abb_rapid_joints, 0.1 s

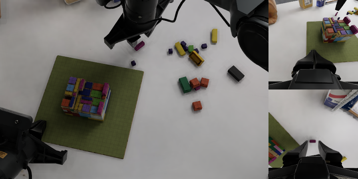R joints 41 127 -92 0 56 -1, 401 -105 39, 7 3 -100, 43 -90 1, 33. L joints -32 103 -15 1 -43 2, 271 132 13, 62 -40 -68, -54 -84 0, 0. Camera 8 -3 688, 39 -9 -92, -27 -96 -2
T_ROB_R: MoveAbsJ [41.2,127.2,-91.5,-0.4,56.0,-0.9], vmax, fine, tool0;
T_ROB_R: g_MoveTo 33.5;
T_ROB_L: MoveAbsJ [-32.0,103.2,-15.0,1.0,-42.8,1.6], vmax, fine, tool0;
T_ROB_L: g_MoveTo 0.0;

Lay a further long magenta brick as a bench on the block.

T_ROB_R: MoveAbsJ [41.0,128.4,-89.9,0.1,53.1,-1.0], vmax, fine, tool0;
T_ROB_R: g_MoveTo 34.8;
T_ROB_L: MoveAbsJ [-32.0,103.2,-15.3,1.1,-40.8,1.4], vmax, fine, tool0;
